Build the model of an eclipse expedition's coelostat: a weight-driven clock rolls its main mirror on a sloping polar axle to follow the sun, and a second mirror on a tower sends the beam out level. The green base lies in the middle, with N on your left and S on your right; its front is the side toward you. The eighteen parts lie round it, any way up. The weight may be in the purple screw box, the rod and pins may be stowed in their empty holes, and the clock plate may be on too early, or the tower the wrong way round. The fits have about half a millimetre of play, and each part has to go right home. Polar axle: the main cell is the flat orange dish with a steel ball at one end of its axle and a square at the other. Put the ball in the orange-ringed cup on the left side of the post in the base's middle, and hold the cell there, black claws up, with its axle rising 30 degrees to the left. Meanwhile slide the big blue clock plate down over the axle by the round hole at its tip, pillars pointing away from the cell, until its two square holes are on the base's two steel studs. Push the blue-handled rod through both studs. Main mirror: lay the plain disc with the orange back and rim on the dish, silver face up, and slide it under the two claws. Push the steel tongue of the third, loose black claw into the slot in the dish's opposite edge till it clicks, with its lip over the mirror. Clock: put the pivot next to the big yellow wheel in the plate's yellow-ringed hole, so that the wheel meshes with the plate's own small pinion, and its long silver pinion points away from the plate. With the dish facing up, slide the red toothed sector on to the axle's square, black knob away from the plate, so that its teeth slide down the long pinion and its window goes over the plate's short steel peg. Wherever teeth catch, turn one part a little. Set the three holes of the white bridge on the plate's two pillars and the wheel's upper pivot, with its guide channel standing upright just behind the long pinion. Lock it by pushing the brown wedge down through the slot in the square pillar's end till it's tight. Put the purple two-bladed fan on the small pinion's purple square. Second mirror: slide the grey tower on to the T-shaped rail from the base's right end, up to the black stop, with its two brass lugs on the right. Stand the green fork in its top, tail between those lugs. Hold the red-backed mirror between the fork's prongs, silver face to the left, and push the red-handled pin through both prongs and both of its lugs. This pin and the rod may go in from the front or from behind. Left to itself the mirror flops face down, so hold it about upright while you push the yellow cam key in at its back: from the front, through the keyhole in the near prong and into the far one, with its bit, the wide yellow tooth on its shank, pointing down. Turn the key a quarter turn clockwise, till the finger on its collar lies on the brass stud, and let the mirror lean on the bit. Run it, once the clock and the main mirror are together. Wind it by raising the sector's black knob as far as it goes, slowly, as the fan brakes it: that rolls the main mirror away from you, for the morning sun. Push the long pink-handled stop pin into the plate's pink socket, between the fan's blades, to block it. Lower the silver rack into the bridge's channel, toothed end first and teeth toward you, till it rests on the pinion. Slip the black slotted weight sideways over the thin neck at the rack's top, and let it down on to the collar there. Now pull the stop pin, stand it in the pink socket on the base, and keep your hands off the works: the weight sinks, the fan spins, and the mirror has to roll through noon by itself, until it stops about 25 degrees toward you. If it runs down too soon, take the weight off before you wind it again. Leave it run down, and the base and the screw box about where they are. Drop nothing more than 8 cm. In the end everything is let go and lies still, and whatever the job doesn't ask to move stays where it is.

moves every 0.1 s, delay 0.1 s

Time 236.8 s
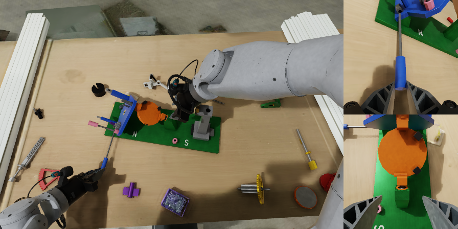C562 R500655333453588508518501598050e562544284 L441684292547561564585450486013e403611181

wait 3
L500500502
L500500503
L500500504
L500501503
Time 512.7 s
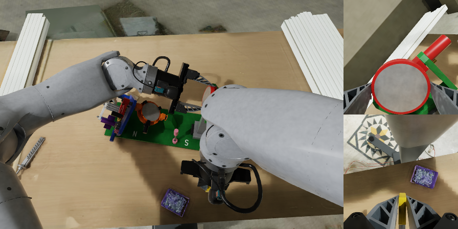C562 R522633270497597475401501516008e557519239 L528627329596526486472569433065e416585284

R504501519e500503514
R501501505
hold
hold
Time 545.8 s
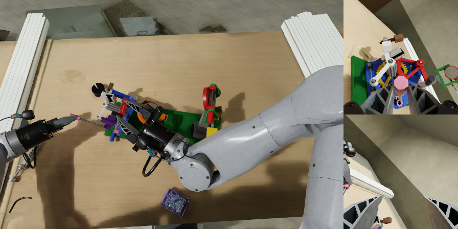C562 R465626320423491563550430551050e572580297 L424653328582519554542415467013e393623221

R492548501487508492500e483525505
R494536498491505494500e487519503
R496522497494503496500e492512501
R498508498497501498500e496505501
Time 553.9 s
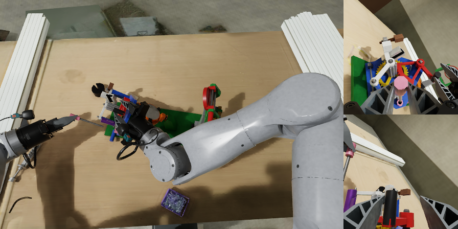C562 R458641331435517574548434558043e564587299 L424653328582519554542415467013e393623221

R502498504
R502498504
R502498503
R502498503
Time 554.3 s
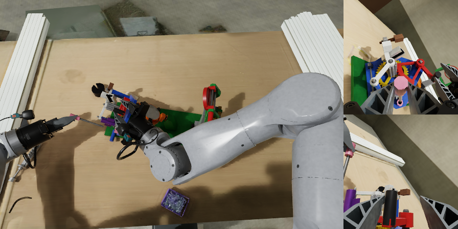C562 R458640331435517574548434558043e565587299 L424653328582519554542415467013e393623221

R502499503
R501499503
R501499503
R501499503
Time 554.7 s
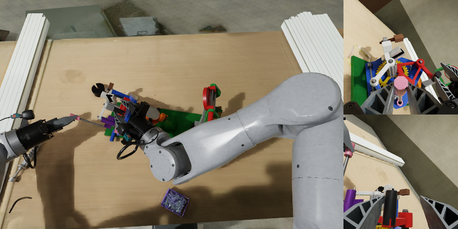C562 R458640331435517574548434557043e565587299 L424653328582519554542415467013e393623221

R501499502
R501499502
R501499502
R501499502
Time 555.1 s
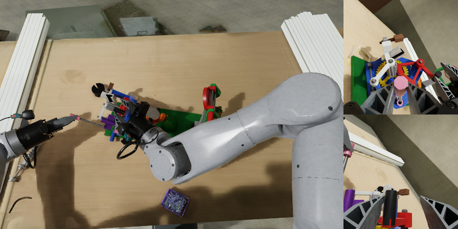C562 R458640331435516574548434557043e565587299 L424653328582519554542415467013e393623221

hold
hold
hold
hold
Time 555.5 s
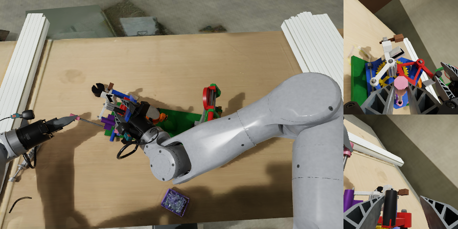C562 R458640332435516574549434557043e565587299 L424653328582519554542415467014e393623221

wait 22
R500499500
R501499500
R501498500
R501498500
R501498500
R501498501
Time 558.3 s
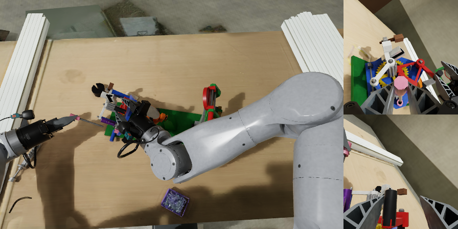C562 R459639332435516575549433557043e565587299 L424653328582519554542415467014e393623221

hold
R501498501
R501498501
R501498501
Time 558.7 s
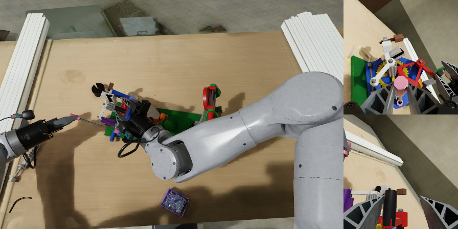C562 R459639332435516574548433557043e566586299 L424653328582519554542415467014e393623221

R501498501
R501498501
R501497502
R500500500
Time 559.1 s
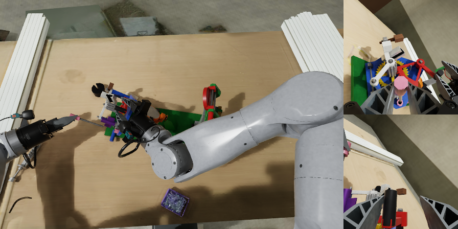C562 R459639332435517574548433557043e566586299 L424653328582519554542415467014e393623221

hold
hold
hold
hold
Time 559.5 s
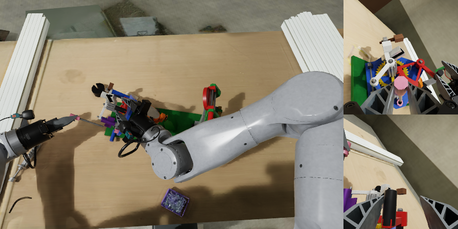C562 R459639332435517574548433557043e566586299 L424653328582519554542415467014e393623221

L509505499e502502498
L524514496501500501490e505507492
L529516493e506509490
L517509495e504506494
L504501499
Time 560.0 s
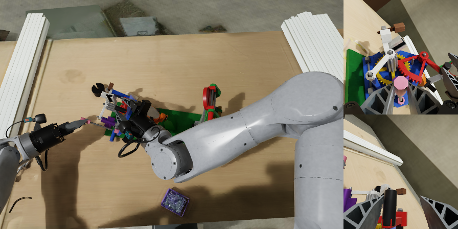C562 R459639332435516575549434557043e566586299 L432657326582519554542416466014e394625219

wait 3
L501500500
L502500500
L503501499
L503502499e496493500
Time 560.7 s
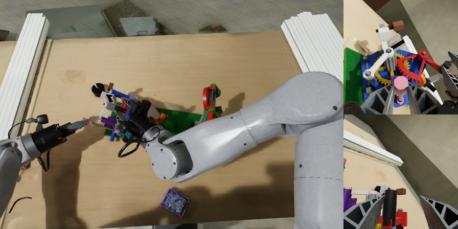C562 R459639332435516575549434557043e566586299 L433658326582519554542416466014e394625218

L503502500e495492501
L503504498
L504504498
L505505498
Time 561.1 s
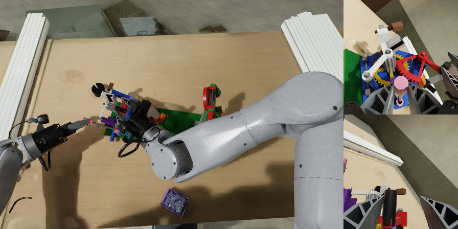C562 R459639332435516575549434557043e566586299 L433657327581518555542416466014e393624218

L500500500500500500490
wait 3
L499501499
L498501498
L497501498499501501490
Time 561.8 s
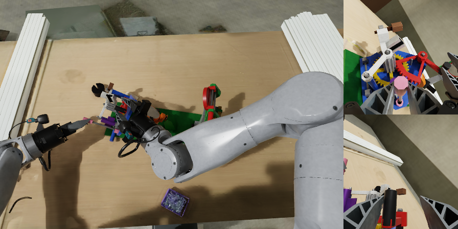C562 R459639332435516575549433557043e566586299 L433657327581518555542416465014e393624218

L498501499
hold
hold
hold
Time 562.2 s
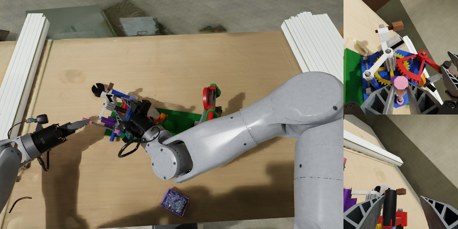C562 R459639332435516575549433557043e566586299 L433657326582519554542416466014e393623218

L500501499
L502502499
L503502499
L503502499
L503502500
L503502499e498496501
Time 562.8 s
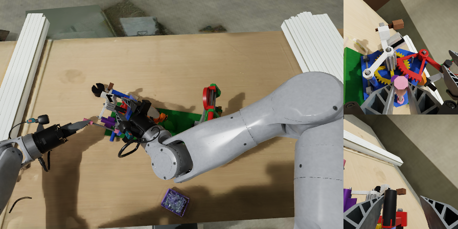C562 R459639332435516575549433557043e566586299 L433658326582519554543416466014e393623218

L504502499e497495501
L503503499
L504503499
L504503498
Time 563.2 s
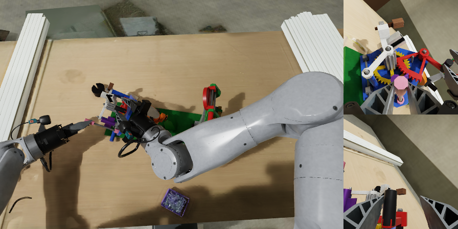C562 R459639332435516575549433557043e566586299 L434658326582519555543416466014e393622218

L504503498
L504503499
L504503499
L504503499
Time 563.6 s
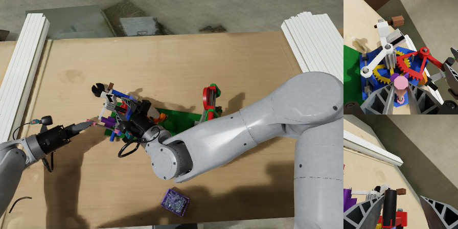C562 R459639332435516575549433557043e566586299 L436659326582519554543416466014e393623218

L503502499
L504502498
L504503498
L504503498
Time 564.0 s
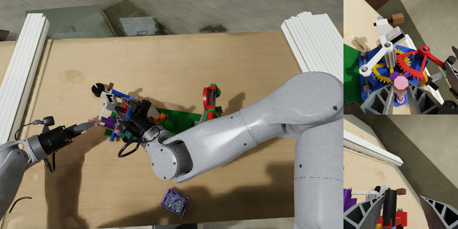C562 R459639332435516575549433557043e566586299 L437660326582519555543416466014e393623218

L504503499
L504503499
L503502499
L500500500
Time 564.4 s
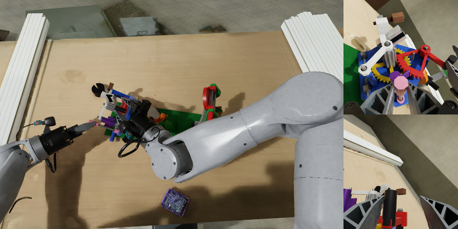C562 R459639332435516575549433557043e566586299 L437660326581519555543416466014e393623218

hold
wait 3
R499502499 L500500500500500500525
R497503497 L500500500500500500525
R499503493 L495499496500500500520
